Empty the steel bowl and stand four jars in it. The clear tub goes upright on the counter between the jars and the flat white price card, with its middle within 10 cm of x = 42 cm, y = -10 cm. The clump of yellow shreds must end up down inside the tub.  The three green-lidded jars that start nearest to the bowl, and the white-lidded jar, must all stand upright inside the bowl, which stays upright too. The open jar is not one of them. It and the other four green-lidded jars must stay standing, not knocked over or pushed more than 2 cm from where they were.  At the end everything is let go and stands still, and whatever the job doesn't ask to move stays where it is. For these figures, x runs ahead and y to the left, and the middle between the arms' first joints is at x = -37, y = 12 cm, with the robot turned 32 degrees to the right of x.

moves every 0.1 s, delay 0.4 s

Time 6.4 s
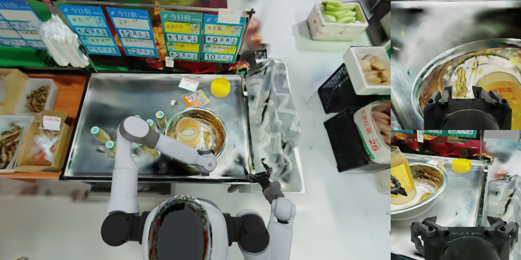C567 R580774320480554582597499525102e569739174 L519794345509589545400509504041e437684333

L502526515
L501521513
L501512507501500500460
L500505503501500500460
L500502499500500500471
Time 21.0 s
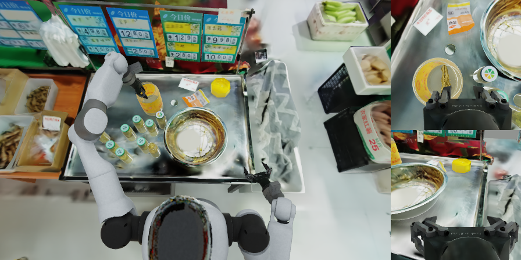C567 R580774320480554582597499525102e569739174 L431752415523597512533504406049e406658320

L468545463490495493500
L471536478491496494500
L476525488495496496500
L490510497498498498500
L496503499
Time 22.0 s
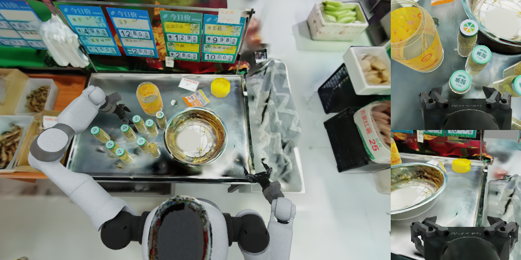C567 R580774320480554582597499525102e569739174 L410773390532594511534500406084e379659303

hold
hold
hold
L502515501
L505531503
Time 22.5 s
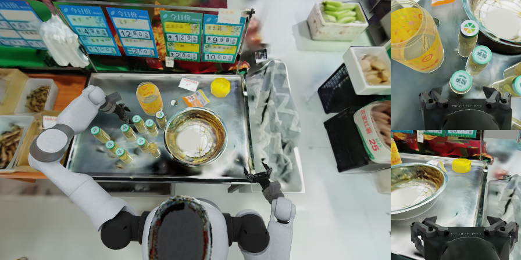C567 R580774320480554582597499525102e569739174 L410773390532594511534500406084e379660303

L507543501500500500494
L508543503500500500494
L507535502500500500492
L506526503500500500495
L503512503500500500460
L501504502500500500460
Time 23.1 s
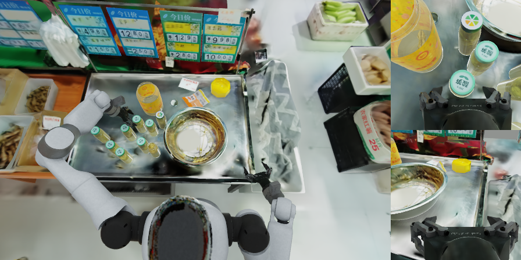C567 R580774320480554582597499525102e569739174 L412786391532594512534500406081e380665307

L501499502501500500460
L501500502501500500460
L501489501500500500460
L501477501500500500460
L502461503e490485487
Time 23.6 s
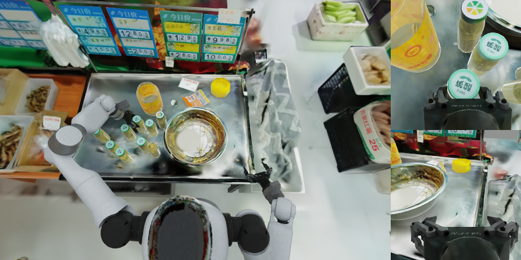C567 R580774320480554582597499525102e569739174 L413795391532594511534500406062e382670311

L502453503e489482484
L504459503
L504467503
L502484501
L500493501
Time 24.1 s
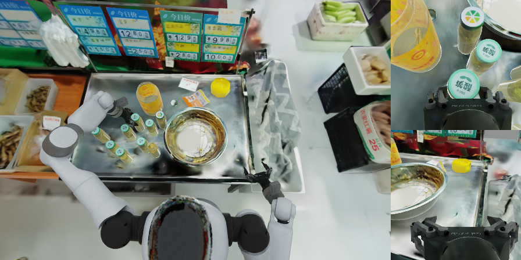C567 R580774320480554582597499525102e569739174 L413786391531595510534499406062e381667308

hold
hold
L501498501
L501498501
L501498501
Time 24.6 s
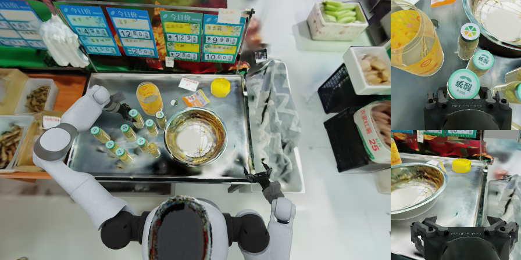C567 R580774320480554582597499525102e569739174 L414776392532594511534500406062e379662305

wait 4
L500485500
L500470499
L504451495501501499490
L507443487500503500490
L520450483500505500490
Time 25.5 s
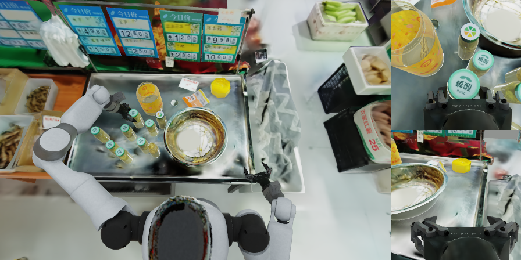C567 R580774320480554582597499525102e569739174 L414775391532594511534500406062e379661304

L532460481500507500490e498483486
L551474483499507500490
L565479491500505499490
L572487495500505499490
L571492496500505500490
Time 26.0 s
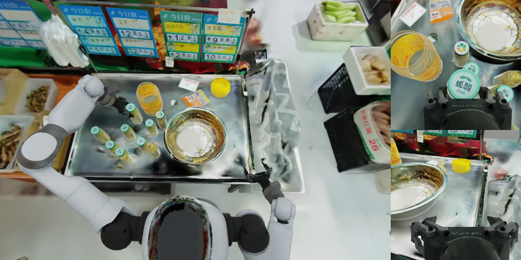C567 R580774320480554582597499525102e569739174 L417753388532594511531501405062e377652297

L569504496500506500490
L569513494499508500490
L566522493499510500490e543497528
L566525493499511500490e547499527
L560530494500510501490
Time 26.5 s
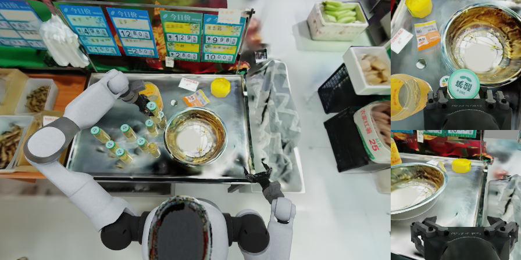C567 R580774320480554582597499525102e569739174 L447743385533594508523501403062e385646301

L559534494500510500490
L559536492499510499490
L559536493499511499490
L557538494500511500490
L556540495500510500490
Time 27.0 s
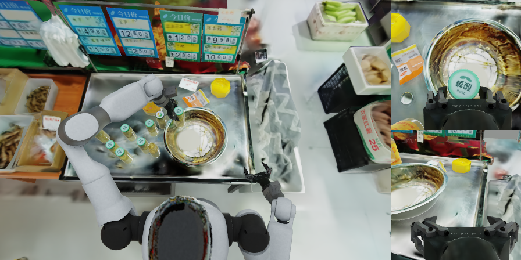C567 R580774320480554582597499525102e569739174 L484755382533594502504501400062e408647316

L540547497500507500490
L524553500500504500490
L507546502e505540510
L501536501e496535507
L502522502
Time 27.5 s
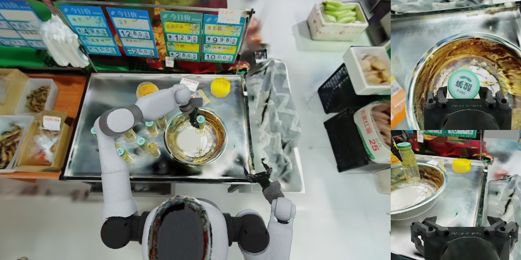C567 R580774320480554582597499525102e569739174 L513774378534594495485500401062e429660328

L502518501
L501510501500500499520
L500505499500500500520
L500502500500500500517
L499502500500500500506e496507501
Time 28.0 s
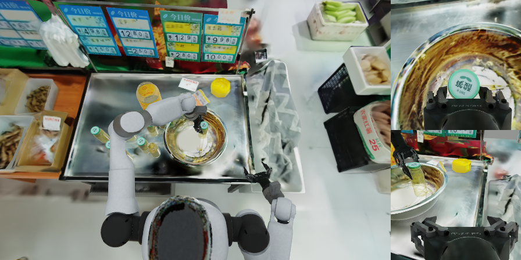C567 R580774320480554582597499525102e569739174 L516793378533594494483500402062e433675332

L499502499e496507501
L499504497
L500503497
L500502498
hold
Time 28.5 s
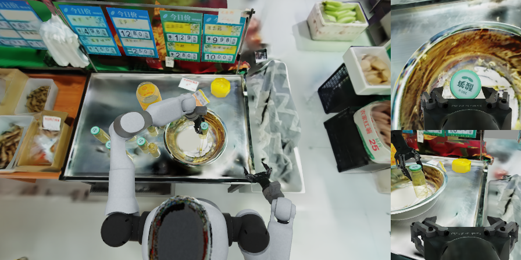C567 R580774320480554582597499525102e569739174 L517794379534594495482501402080e433677332

hold
hold
L499485500
L499470500
L500451504
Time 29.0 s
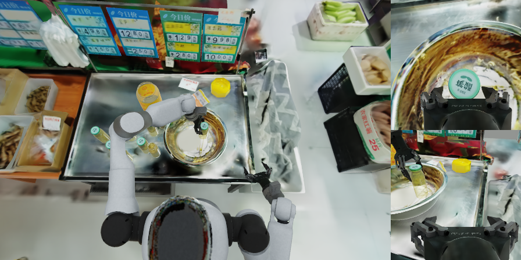C567 R580774320480554582597499525102e569739174 L517794379534594494482500402080e432677332

L499444503
L482458507501499502500e484478493
L466476511501497505500e483485494
L448493516500495508500
L439497520501496509500
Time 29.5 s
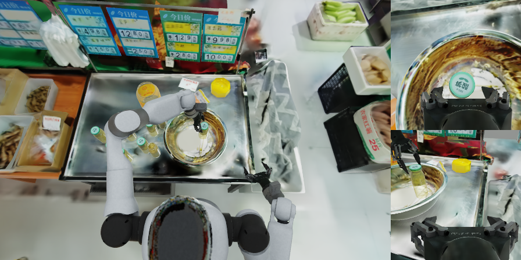C567 R580774320480554582597499525102e569739174 L516782378533594494482500402080e430671331

L432500523502495510500
L432500523502494511500
L434499522502494511505
L433499523502494511505
L434499523502495509500
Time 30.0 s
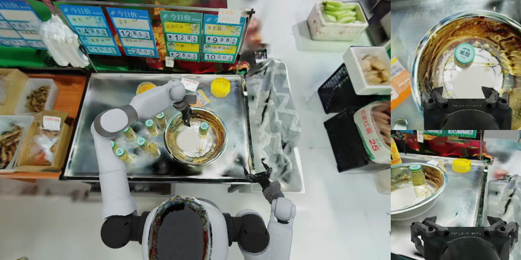C567 R580774320480554582597499525102e569739174 L497773383524597495487498401080e423663328

L437499522501495508500
L452499517501496506500
L468499514502497504500
L485499506
L494499503
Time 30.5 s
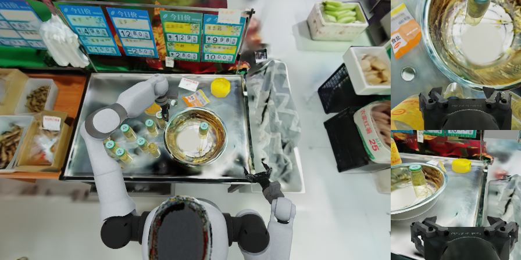C567 R580774320480554582597499525102e569739174 L460774393505600499497499400084e416659325

L499498502
L499498502
L499498502
L499498502
L499499502
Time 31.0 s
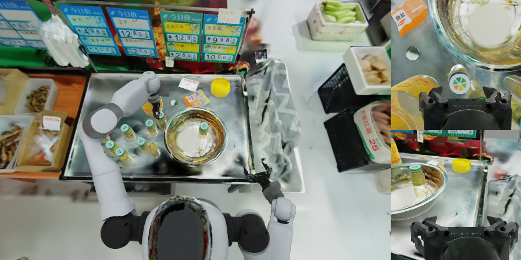C567 R580774320480554582597499525102e569739174 L449774397500600500500500400084e414660325

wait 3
L500515501
L499530503
L499544500499501500493
L500546499499500500493
L500536499499500500492
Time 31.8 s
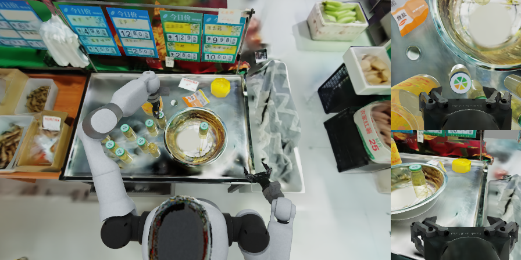C567 R580774320480554582597499525102e569739174 L449774398500600501500501400084e414661325

L501528499500500500495
L502513502501500500460
L502506499500500500460
L502501500500500499460
L501501500500500499460
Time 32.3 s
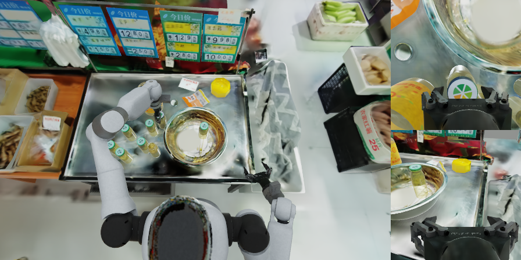C567 R580774320480554582597499525102e569739174 L448792398500600499500499400077e416671328

L502490500500500500460
L502479500500499500460
L502462501
L501453502
L501459502
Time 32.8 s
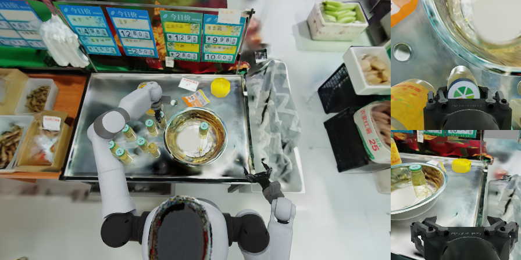C567 R580774320480554582597499525102e569739174 L448795398500600500499500400061e416672329

L501469501
L500485499
L500494500
hold
hold
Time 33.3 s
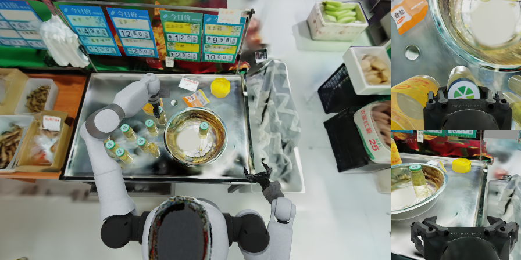C567 R580774320480554582597499525102e569739174 L448778398500600500500500400061e415663326

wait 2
L502484500
L503469498
L511461494500509500490
L518464488500517500490
L527477480500525500490
L532485476500531499490
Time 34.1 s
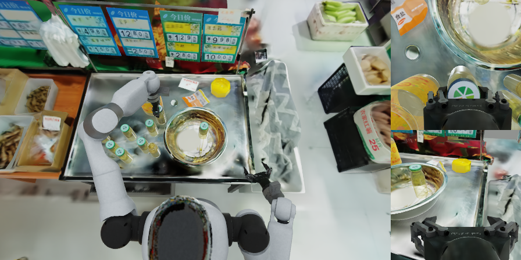C567 R580774320480554582597499525102e569739174 L449772397500600499500499400061e415659325

L534492470499533500490
L534493469499532500490
L540492459500517500490
L545491450500503500490
L553501447499505500490
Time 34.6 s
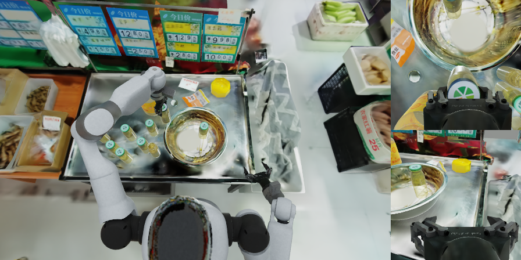C567 R580774320480554582597499525102e569739174 L459759390500600500462500407061e416648320

L555512452499511500490e516504506
L556525461499516500490e522518515
L558532469499521500490
L558538475499523500490
L556540480499522499490e538536519
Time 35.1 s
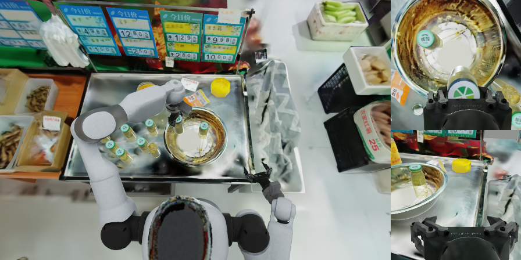C567 R580774320480554582597499525102e569739174 L481756371499600501442500419061e422642318

L541547488499515499490e526546520
L528554490499510499490
L512547496499505500490
L504537498e501537510
L500525503e492534509
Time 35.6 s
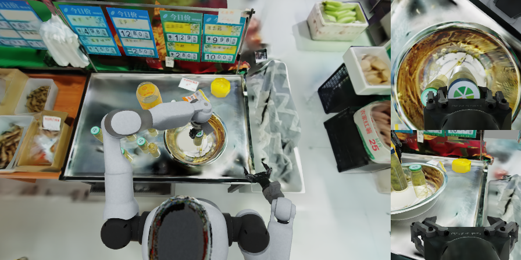C567 R580774320480554582597499525102e569739174 L507771359499600501418500443061e436652325

L502520498
L503510498500499499520
L502504500500500500520
L501501499500500500518e494512502
L501502499500500500506e494512502
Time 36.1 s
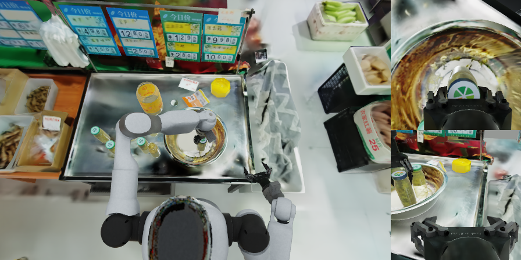C567 R580774320480554582597499525102e569739174 L513793357499600500413499450061e440672332

L501503496
L500502496
L500501499
hold
L500485500
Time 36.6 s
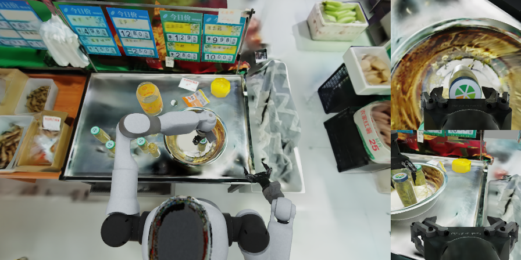C567 R580774320480554582597499525102e569739174 L513794357500600500414500450080e439675332

L499470500
L500452502
L498445501e483479495
L482459508e472486496
L467478513
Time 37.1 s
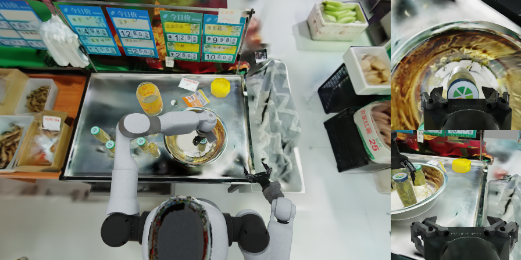C567 R580774320480554582597499525102e569739174 L513791356499600500413499450080e438674332

L446494518
L438499521
L433502523
L435501523
L435501523e461493484
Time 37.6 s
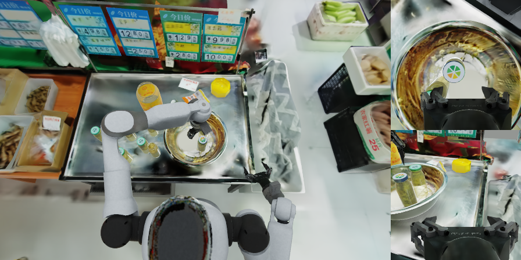C567 R580774320480554582597499525102e569739174 L504773360500600500413500450080e426666329

L435501523e465493483
L434500524
L433501526
L436501526
L438500524
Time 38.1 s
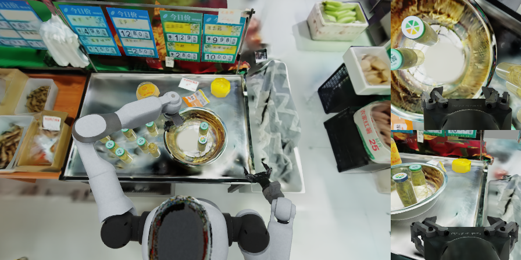C567 R580774320480554582597499525102e569739174 L474773370500600500413500450080e405664323

L454499519
L467500514
L486500507
L493500503e501497499
Le502496500
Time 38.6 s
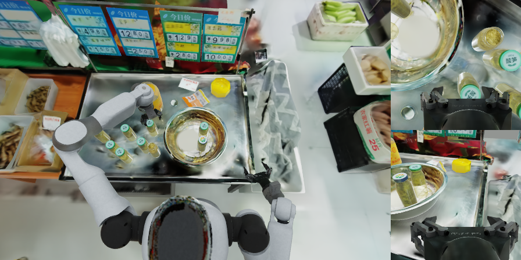C567 R580774320480554582597499525102e569739174 L439774381500600499413499451080e390665315

hold
hold
hold
L500516501
L500531502
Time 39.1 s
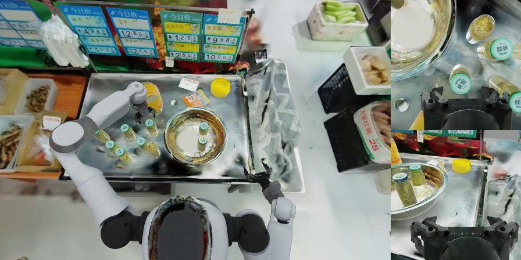C567 R580774320480554582597499525102e569739174 L433774384500600500413500450080e388665313

L498543499
L497545500
L498536500500500500494
L498528499500500500494
L499514501500500500460
L499506500500500501460
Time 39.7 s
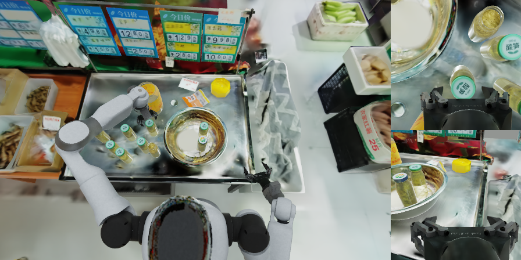C567 R580774320480554582597499525102e569739174 L433786385500600500413500450080e390670316

L499501501500500501460
L499501501500500500460
L499490501500500500460
L499479500500500500460
L500462502
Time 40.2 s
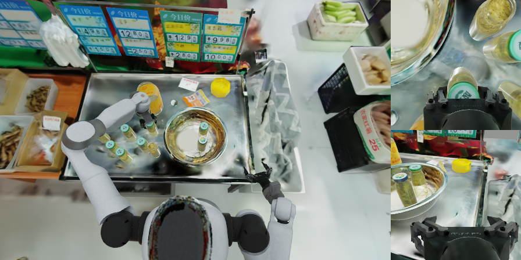C567 R580774320480554582597499525102e569739174 L433795384500600500413500450062e391674318

L502453503
L503458503
L503468502
L502485500
L502494501
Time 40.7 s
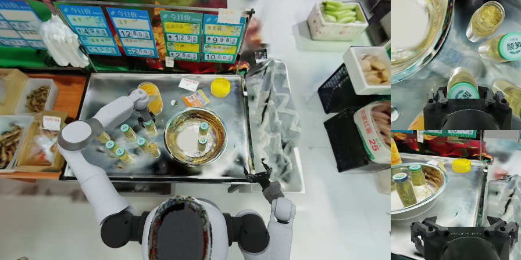C567 R580774320480554582597499525102e569739174 L432786384499600499413499450062e390671316

L501498500
L501498500
L501498501
L501498501
hold
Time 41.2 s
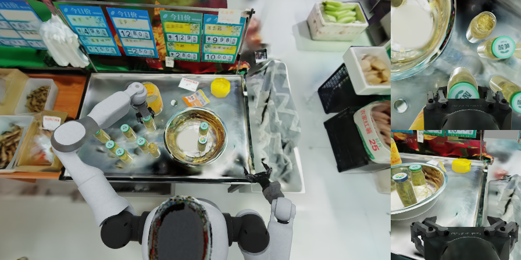C567 R580774320480554582597499525102e569739174 L433776384500600500413500450062e389666314

hold
L502484500
L503470500
L516463500501497500490
L527466497501494500490
L548480493500493500490
L560490492500491500490e538482515
L567494490500492500490e545482516
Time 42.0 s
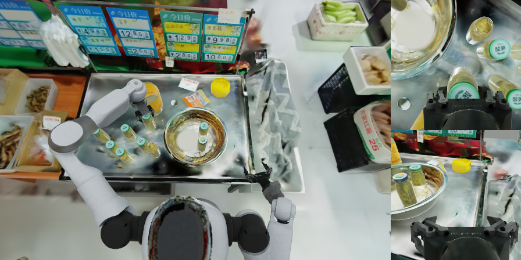C567 R580774320480554582597499525102e569739174 L433770384500600499413500450062e389663313

L563490492500494501490
L562503495500493501490
L562518498500491500490
L554539498499490500490
L548547501500489500490
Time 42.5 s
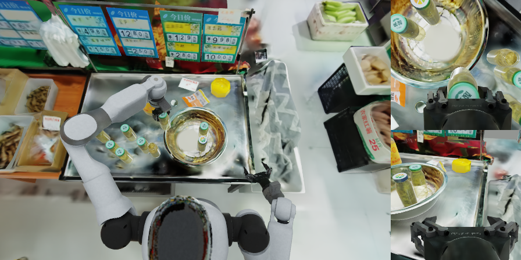C567 R580774320480554582597499525102e569739174 L458760381500600500422500438062e402655318

L533554501500492501490
L521558501500495500490
L506548502
L498537502
L498524503e499523504
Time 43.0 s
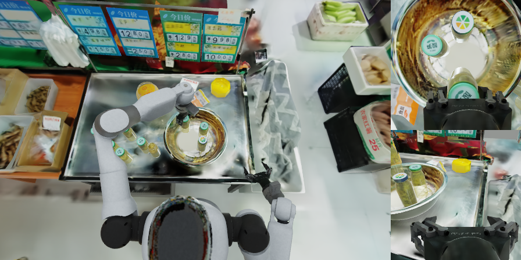C567 R580774320480554582597499525102e569739174 L490773380500600500433500426062e425662328

L499520501e498522503
L500512499499500500520
L499505501500500501520
L499501502501500501517
L499502499500500500506
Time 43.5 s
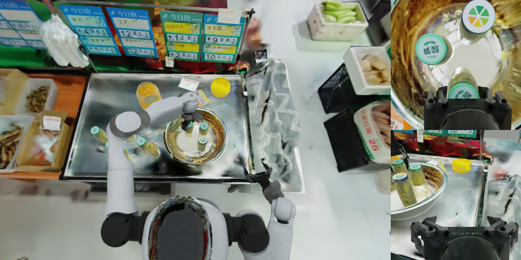C567 R580774320480554582597499525102e569739174 L494793380500600500435500424062e431675332

L498502499
L498503499
L499502499
L499502499
L499502499
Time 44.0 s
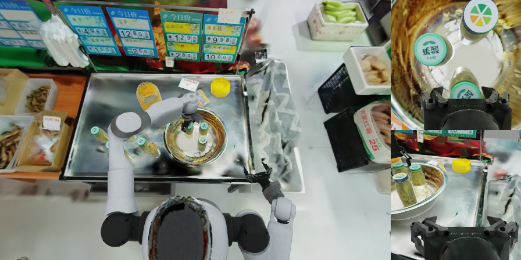C567 R580774320480554582597499525102e569739174 L494794381500600500436500423080e431677332

hold
hold
hold
hold
L500484500
L500467500
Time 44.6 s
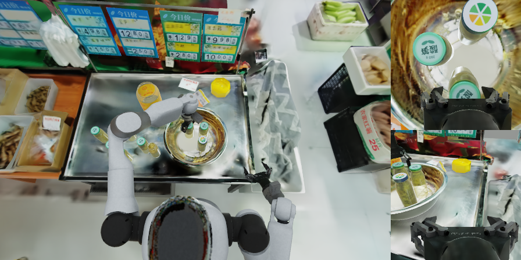C567 R580774320480554582597499525102e569739174 L493795380500600500436500423080e430677332

L499449502
L497443500
L479460493
L463478486
L444495478
L437499474
L433501472
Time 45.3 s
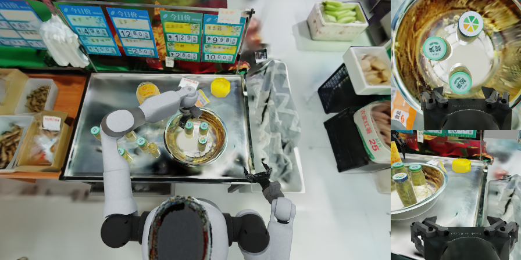C567 R580774320480554582597499525102e569739174 L491776380500600500436500424080e424667329

L435501472
L436501472500501500505
L435501473500501500505
L437501473
L439500475
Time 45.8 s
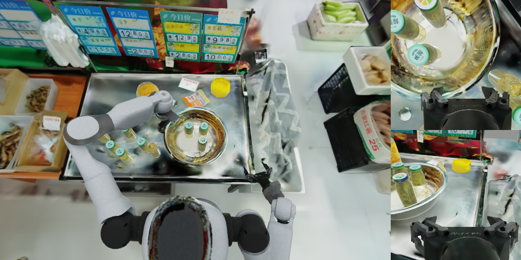C567 R580774320480554582597499525102e569739174 L461773370500600500436500423080e398661318

L455499481
L470499487
L487499494
L496499498
hold
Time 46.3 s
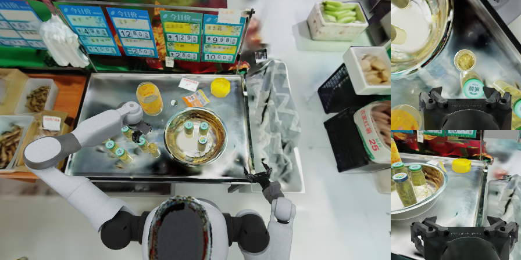C567 R580774320480554582597499525102e569739174 L431774358500600500435500424084e374661299

L501498501
L501498501
L501498501
hold
hold
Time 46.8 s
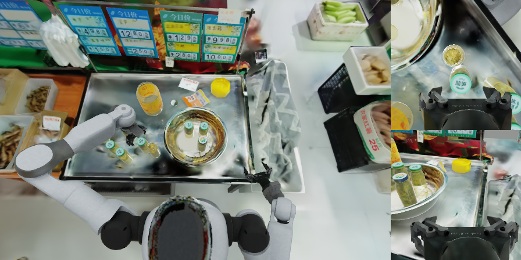C567 R580774320480554582597499525102e569739174 L423774354500600500435500424084e369663293

L499515501
L499531502
L497543500499499501493
L497545500499499501493
L497537499499499501492
L496529499499499500495
L497515501500500500460
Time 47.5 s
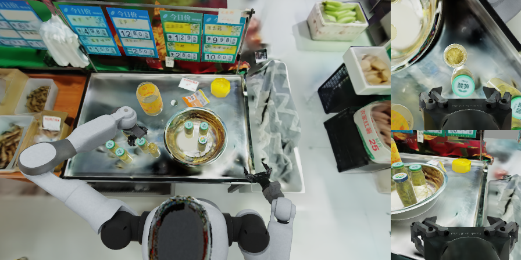C567 R580774320480554582597499525102e569739174 L424781355500600501435501424083e370664295

L497507500500500501460
L499502501500500500460
L499502501500500500460
L498491501500500500460
L497480501500500500460
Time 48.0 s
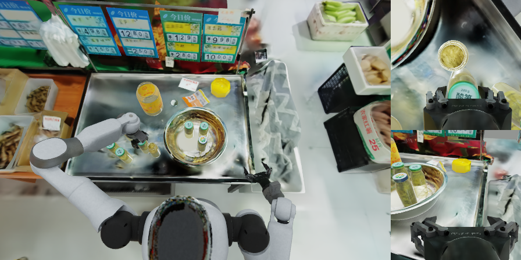C567 R580774320480554582597499525102e569739174 L423795355500600500436500423064e373669300

L499463502
L502454503
L503460503
L502470503
L501485500
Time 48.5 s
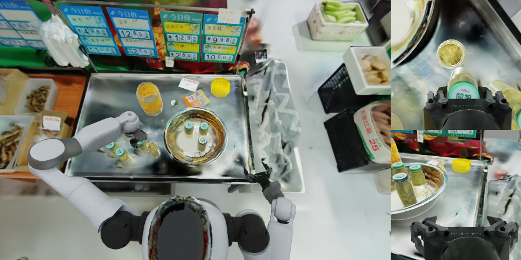C567 R580774320480554582597499525102e569739174 L422790354499600499436499424062e372667298

L502493502
L501498500
hold
hold
hold
